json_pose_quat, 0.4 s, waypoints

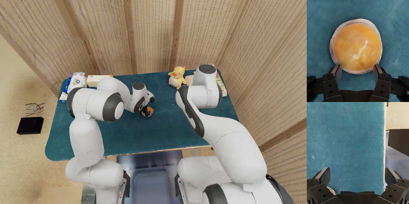R 332 -241 318, 1 0 -100, -100 -2 -1, 85. L 468 56 33, -1 -3 -100, -75 -66 3, 50. Camera -150 -21 1160, 53 0 -85, -2 -100 -1
{"right": {"position": [0.332, -0.241, 0.318], "rotation": [0.001, -0.714, 0.700, -0.003], "gripper": 0.085}, "left": {"position": [0.468, 0.056, 0.033], "rotation": [0.016, 0.911, -0.412, 0.004], "gripper": 0.050}}

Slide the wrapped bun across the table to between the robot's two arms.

{"left": {"position": [0.462, 0.072, 0.110], "rotation": [0.001, 0.908, -0.419, -0.002], "gripper": 0.085}}
